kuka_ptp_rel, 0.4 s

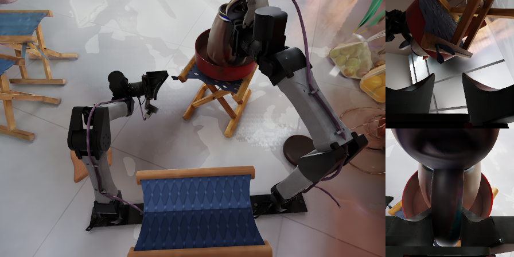R joints 23 91 110 -32 13 4, 443 -161 429, 96 16 -23, 16 -99 0, 33. L joints -6 119 73 58 78 113, 475 100 267, 9 -99 4, 57 2 -82, 51. Camera -141 16 850, 52 -2 -85, -6 -100 -2

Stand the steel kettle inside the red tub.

R: PTP_REL {A1 0.15, A2 0.06, A3 -0.11, A4 0.04, A5 0.34, A6 -0.10}
R: GRIP(69.8)
L: GRIP(52.0)
